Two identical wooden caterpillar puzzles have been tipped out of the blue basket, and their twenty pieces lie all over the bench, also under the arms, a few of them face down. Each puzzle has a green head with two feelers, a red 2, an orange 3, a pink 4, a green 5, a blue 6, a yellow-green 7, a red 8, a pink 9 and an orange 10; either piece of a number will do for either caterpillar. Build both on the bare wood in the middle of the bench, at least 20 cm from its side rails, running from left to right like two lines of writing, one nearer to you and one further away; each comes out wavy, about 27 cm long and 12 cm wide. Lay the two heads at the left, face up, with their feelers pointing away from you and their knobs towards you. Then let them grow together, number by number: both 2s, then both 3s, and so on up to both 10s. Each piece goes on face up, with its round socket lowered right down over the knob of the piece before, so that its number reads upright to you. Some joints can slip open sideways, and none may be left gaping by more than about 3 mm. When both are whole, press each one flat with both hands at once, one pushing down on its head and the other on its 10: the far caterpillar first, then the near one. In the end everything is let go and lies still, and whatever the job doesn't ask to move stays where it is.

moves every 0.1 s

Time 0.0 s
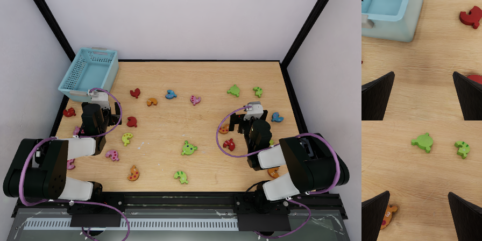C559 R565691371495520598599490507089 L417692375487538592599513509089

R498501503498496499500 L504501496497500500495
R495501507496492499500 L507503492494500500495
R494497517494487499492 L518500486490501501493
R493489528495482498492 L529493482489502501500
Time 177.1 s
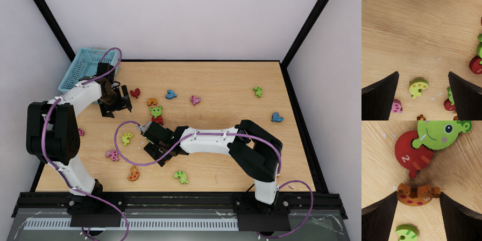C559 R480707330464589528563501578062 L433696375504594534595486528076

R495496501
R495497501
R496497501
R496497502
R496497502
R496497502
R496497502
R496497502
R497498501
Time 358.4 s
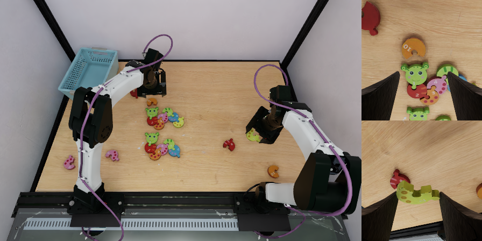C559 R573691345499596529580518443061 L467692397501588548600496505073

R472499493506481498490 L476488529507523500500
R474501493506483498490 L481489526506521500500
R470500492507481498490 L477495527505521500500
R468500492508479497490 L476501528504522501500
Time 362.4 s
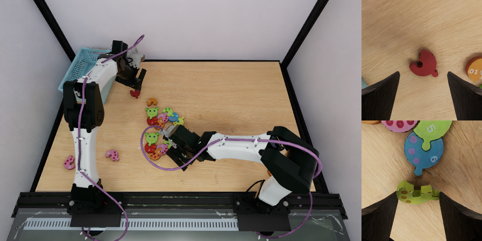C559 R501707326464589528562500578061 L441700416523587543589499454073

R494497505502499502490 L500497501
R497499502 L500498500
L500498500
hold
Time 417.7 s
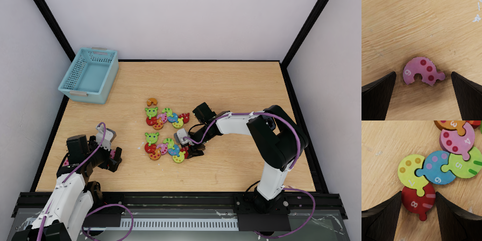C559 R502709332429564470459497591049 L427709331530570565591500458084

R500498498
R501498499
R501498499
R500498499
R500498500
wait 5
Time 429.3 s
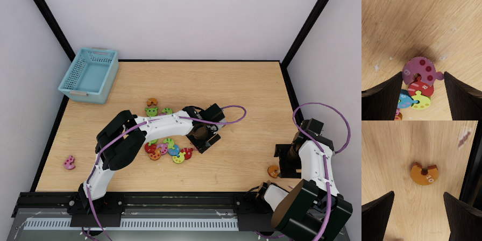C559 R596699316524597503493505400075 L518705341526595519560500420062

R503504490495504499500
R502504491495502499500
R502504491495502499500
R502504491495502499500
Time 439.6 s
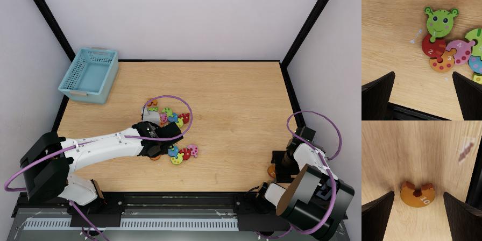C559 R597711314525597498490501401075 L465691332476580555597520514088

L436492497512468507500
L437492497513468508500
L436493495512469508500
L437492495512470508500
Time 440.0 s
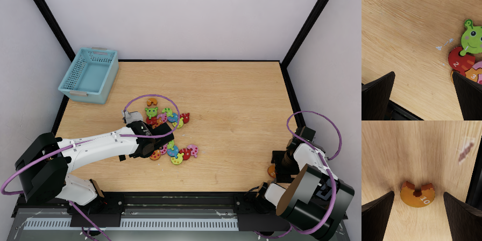C559 R597711314525597498490501401075 L450692331456575550587521545088

L437492495512470509500
L437492494512471509500
L438493493512471510500
L438493492512472510500
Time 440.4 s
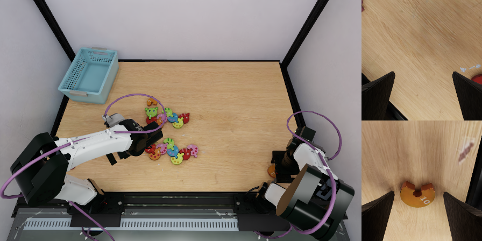C559 R597711314525597498490501401075 L436693330441570540570520568088

L439493493512473510500
L439493493512473510500
L440493493511474511500
L442494494512474510500
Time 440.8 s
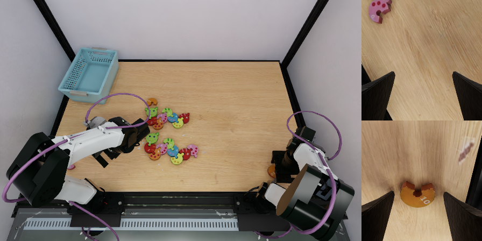C559 R597711314525597498490501401075 L422694329429565527548516586088

L444495496512475510500
L444497495511475510500
L445498494510476511500
L446499492508477512500
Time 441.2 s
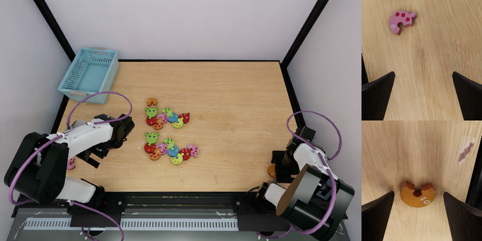C559 R597711314525597498490501401075 L408696328422561511522511597088

L446501490506477512500
L450500489505479511500
L454499489505481511500
L460497490504484510500
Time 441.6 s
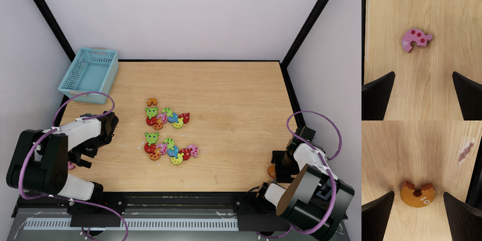C559 R597711314525597498490501401075 L397698326419559496501507600088

L464496491503486510500
L467495490503488509500
L471494491502489509500
L478493491501493509500
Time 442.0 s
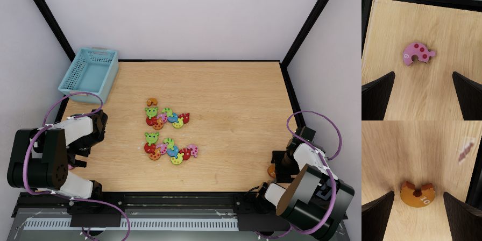C559 R597711314525597498490501401075 L390699325419558487486502599088

L480493490499494509500
L482492491499495508500
L481491490499494508500
L481491490499494508500
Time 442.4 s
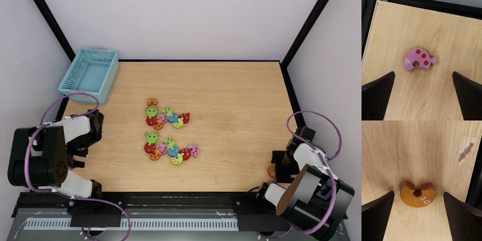C559 R597711314525597498490501401075 L387700324419557483480501598088

L482491491499494508500
L484491492500496508500
L485490492499496508500
L485490492500496508500
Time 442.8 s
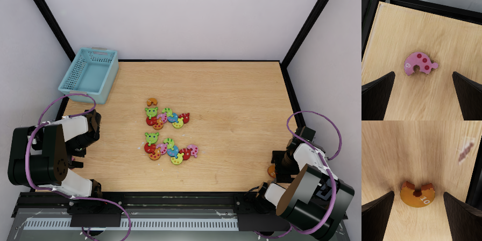C559 R597711314525597498490501401075 L385701323420556480476501597088

L486490491499496507500
L487490492499497507500
L489490493498498507500
L490490493498499507500
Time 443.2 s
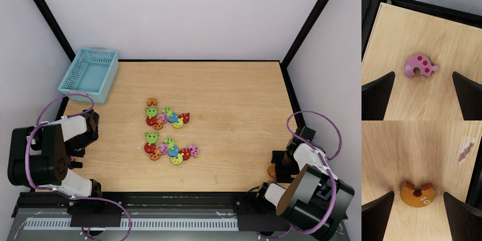C559 R597711314525597498490501401075 L384701323420556479474500597088

L490490493498499507500
L490489493498499507500
L491490493498499506500
L494492494498499505500
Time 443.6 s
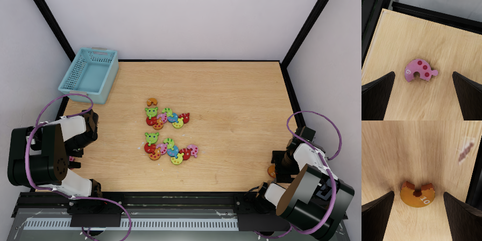C559 R597711314525597498490501401075 L382699322418553478474500597088

L497494495498500503500
L499496496
L500498498
hold
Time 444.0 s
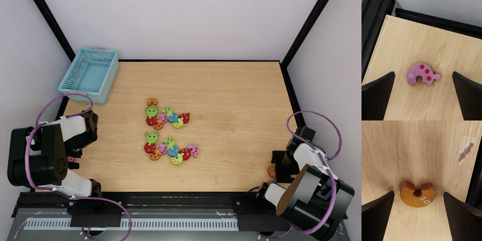C559 R597711314525597498490501401075 L381698321417551477474501597088

hold
hold
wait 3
L502510500
L503517501501500499500
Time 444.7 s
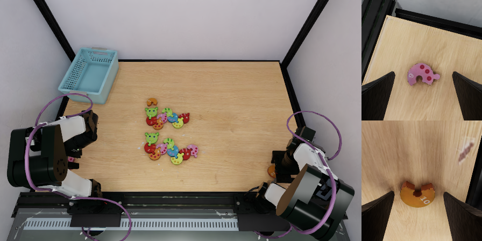C559 R597711314525597498490501401075 L381698321417551477474500596088

L503519501
L502522501
L501522503
L501519503
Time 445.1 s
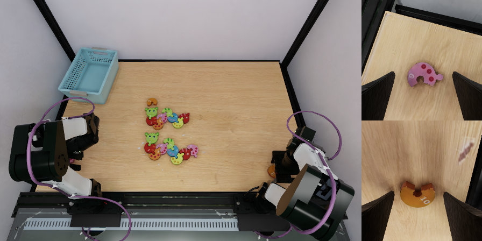C559 R597711314525597498490501401075 L381702321417550477473501596088

L501518503
L501516503
L501516503
L502516502
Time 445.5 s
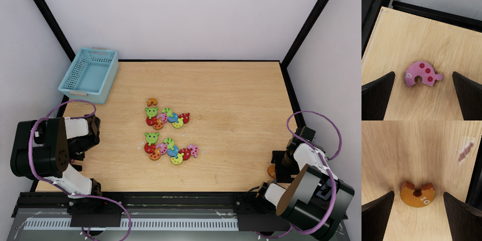C559 R597711314525597498490501401075 L381705321417551477473500596088

L502516502
L502515501
L502514500
L502511500
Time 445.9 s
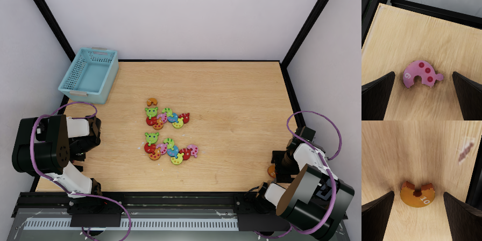C559 R597711314525597498490501401075 L381707321417551477473500596088

L502509501
L502508501
L502508500
L502508500
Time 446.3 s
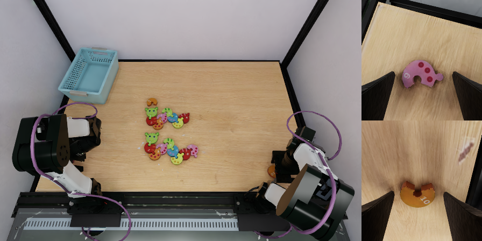C559 R597711314525597498490501401075 L381708321417551477473500596088

L502507500
L502505500
L501503501
L501502500
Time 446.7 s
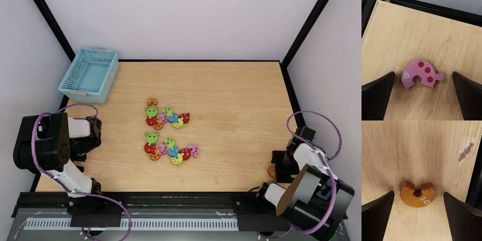C559 R597711314525597498490501401075 L381709321417551477473499596088

L502501500
hold
hold
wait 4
L501501499499500500460
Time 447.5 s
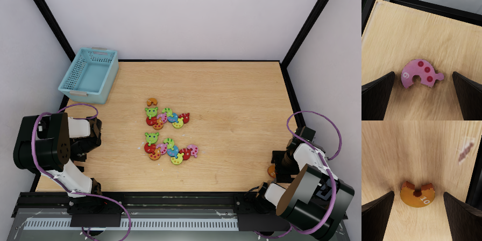C559 R597711314525597498490501401075 L381709321417551477473499596082

L501501499499500500460
L500500500500500500471
L500500501500500500487
L500500501500500500487
L500500501500500500487
L500500500
hold
L500493500
L500486500501500500490
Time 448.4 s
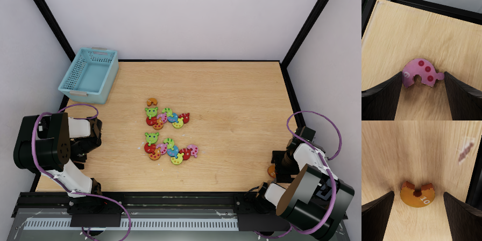C559 R597711314525597498490501401075 L382709321417551477473500596062

L499471506506500501490
L498457513512501502490
L497453517515501503490
L497457516514501503490
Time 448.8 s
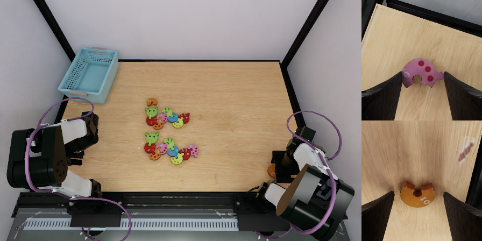C559 R597711314525597498490501401075 L382700324417553483473489596062

L505472510505505502490
L512483508500509502490
L523486513497515501490
L529484518498518501490
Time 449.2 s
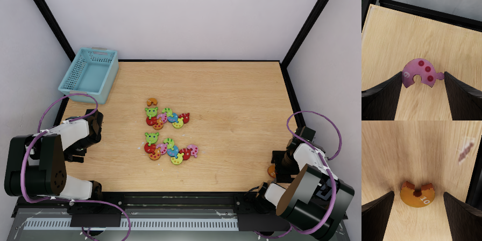C559 R597711314525597498490501401075 L387697327416554492484490598062

L534482522497521500490
L537481524497523500490
L525484517498516501490
L525485515498517501490
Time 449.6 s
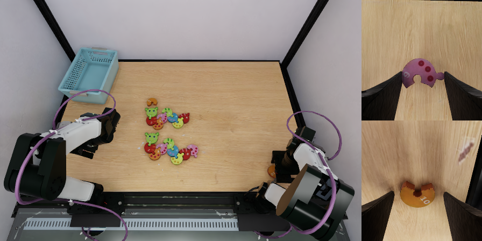C559 R597711314525597498490501401075 L398695333417555508505493600062

L527485516497518501490
L523486516498516501490
L526485521499517500490
L527486522500518500490
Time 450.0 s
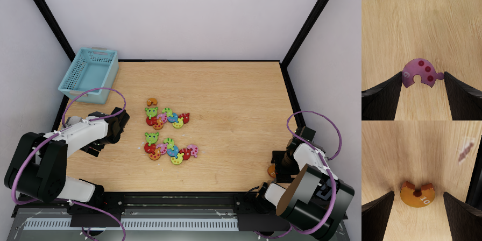C559 R597711314525597498490501401075 L406693337419556520521496598062

L526487522500517500490
L532486525500520500490
L534486528500521499490
L529487525501518499490
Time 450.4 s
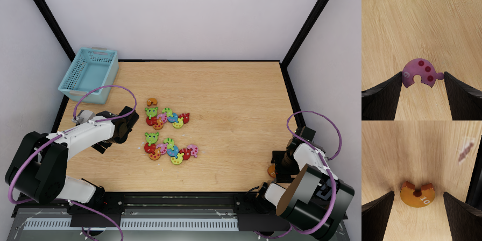C559 R597711314525597498490501401075 L414692341424557531537499593062

L532487526500519499490
L535487526499521500490
L530488524500518500490
L533489525500520500490
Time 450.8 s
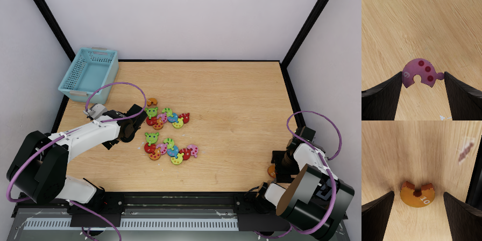C559 R597711314525597498490501401075 L425690346433560543555502583062

L535490526499521501490
L530489524500518501490
L535488527500520500490
L537488528500522500490
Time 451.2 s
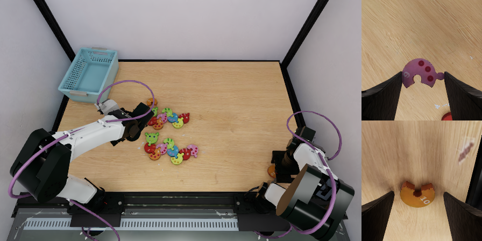C559 R597711314525597498490501401075 L432690349440562551567506574062

L531489524501518500490
L534489526501519499490
L532489525501517499490
L533488526501517499490
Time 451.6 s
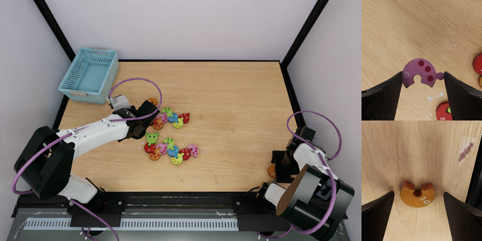C559 R597711314525597498490501401075 L440691353449565557579509561062

L526488522503514499490
L523488520503512499490
L520488519504511499490
L521488519504510498490
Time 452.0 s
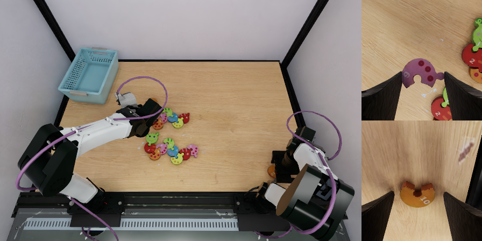C559 R597711314525597498490501401075 L446691356456567561586511550062

L520487519504509498490
L519487519505508498490
L518486519505508498490
L518487518505508498490
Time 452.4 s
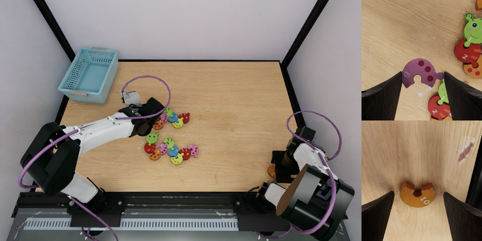C559 R597711314525597498490501401075 L449691357461568562589512543062

L518487519505508498490
L515486518506506497490
L513486516506504497490
L510486515506503497490
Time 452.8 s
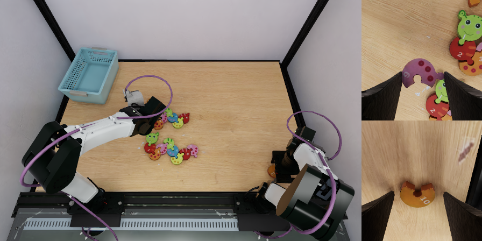C559 R597711314525597498490501401075 L451691358463569563591512539062

L509485515507502498490
L509485515507502498490
L508485515507502498490
L507487513507501498490
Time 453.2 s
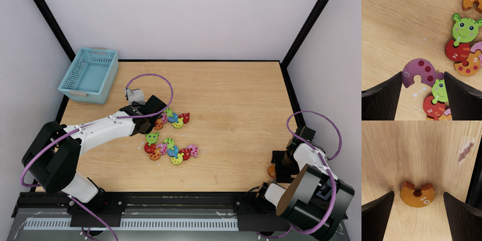C559 R597711314525597498490501401075 L453690360466568565592510538062

L504490509505500499490
L500494505503500500490
L499495503
L498497501
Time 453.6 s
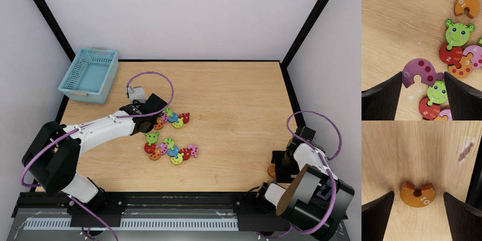C559 R597711314525597498490501401075 L454689362467566567592508537062

L497498500
L497498500
L498498499
L499499499
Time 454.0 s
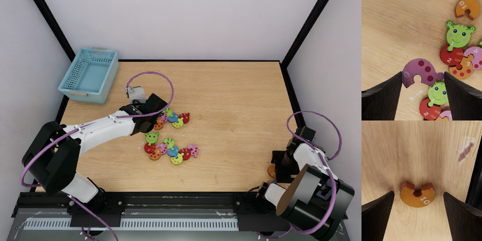C559 R597711314525597498490501401075 L454688362466566567592509538062

hold
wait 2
L513500505498507499490
L527501511496515500490
L540502517495522499490
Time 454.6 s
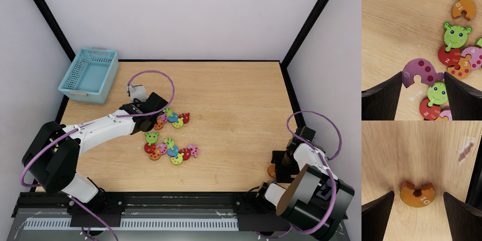C559 R597711314525597498490501401075 L455687363467565568593510535062

L550507519493527499490
L553514518491530500490
L554517517490531500490
L555516518490532499490
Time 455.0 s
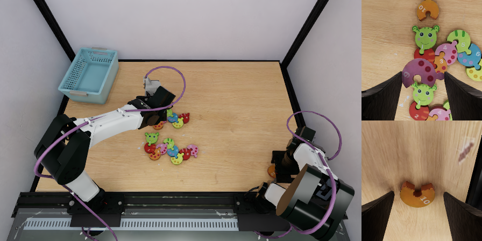C559 R597711314525597498490501401075 L467687369483569571599511513062

L556516518490532499490
L555516517490532499490
L555518516490532499490
L552521512488532499490
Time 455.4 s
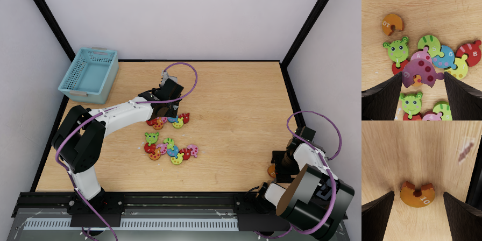C559 R597711314525597498490501401075 L480689376500574568598512486062

L550523509487532500490
L548524509487531499490
L546524508487530500490
L542524506488528499490
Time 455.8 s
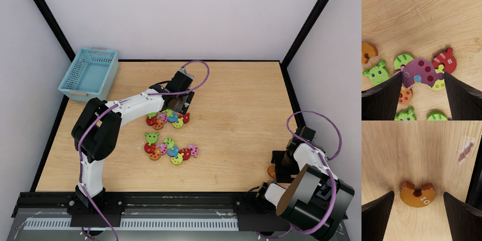C559 R597711314525597498490501401075 L495692382517578560591510460062

L538522505488525499490
L533521503489523499490
L530520503490521499490
L527520501490519499490
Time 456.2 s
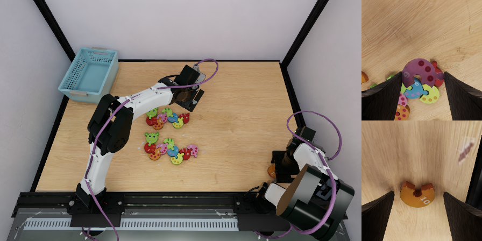C559 R597711314525597498490501401075 L506694388530581551581507442062

L524520500490518499490
L523519500491517499490
L522519500491517499490
L521521499492516498490
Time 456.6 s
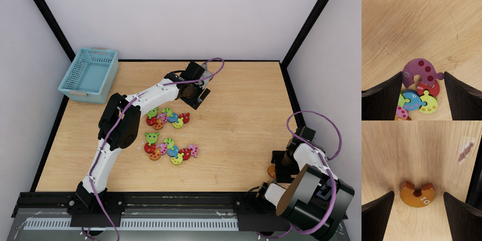C559 R597711314525597498490501401075 L513695391536582545573505432062

L519524498493515497490
L512522493495512496490
L508517492497509496490
L504518491497506496490
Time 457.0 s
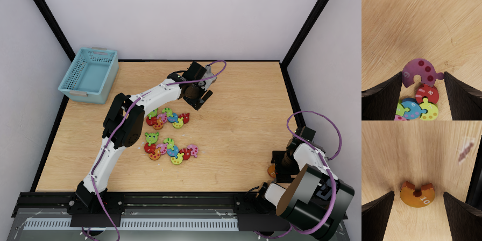C559 R597711314525597498490501401075 L516698391539582541567504426062

L502519490497505496490
L502514491497504496490
L503508493497504495490
L505503495498504495490
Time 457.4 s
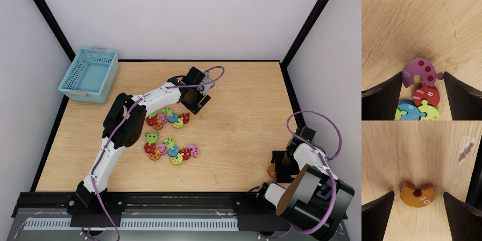C559 R597711314525597498490501401075 L514704389538584539567504426062

L504503494498504495490
L504504493498504495490
L502504492497504495490
L503502493497504495490
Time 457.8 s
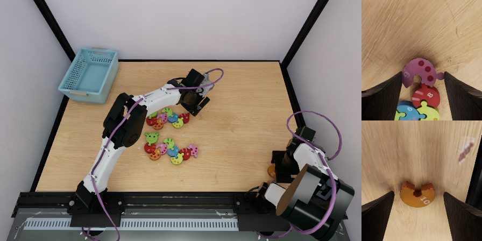C559 R597711314525597498490501401075 L513706388537585538567504426062

L504499495498504495490
L506496495498504495490
L506496495498504495490
L505496495498503495490
L505496496498503495490
L505496496498503495490
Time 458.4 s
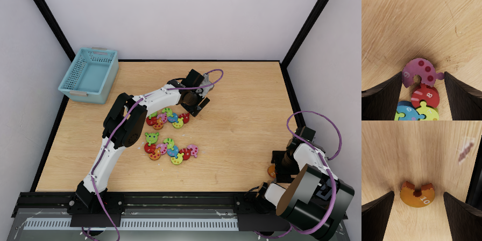C559 R597711314525597498490501401075 L513707387538585537567503425062

L505496496499503495490
L504496497499503496490
L503496499500502497490
L502497502
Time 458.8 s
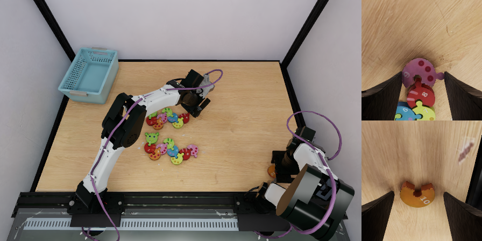C559 R597711314525597498490501401075 L515706386542584534564499423062

L500499502
L498500502
L497501502
L497501501
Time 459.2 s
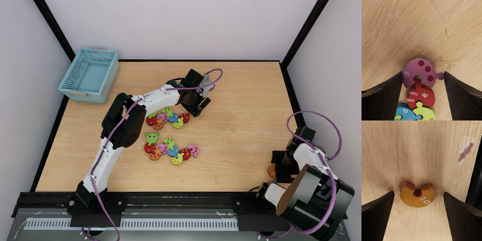C559 R597711314525597498490501401075 L515706386543583535564499423062

L498501501
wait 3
L498501499
L497501498500501500490
L496503497
